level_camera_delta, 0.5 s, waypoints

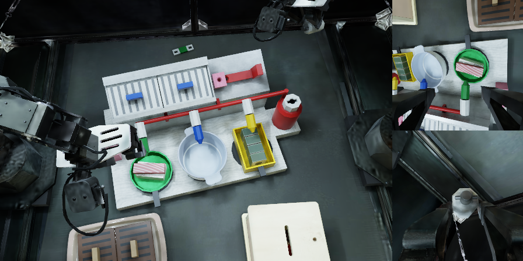R 259 598 554, 50 86 -9, -63 43 64, 28. L -148 603 224, 36 93 6, -93 36 -9, 62. Camera 805, -2 91 42, 100 2 0

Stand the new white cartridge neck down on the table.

R494614574551545488472 L500500500500500500499
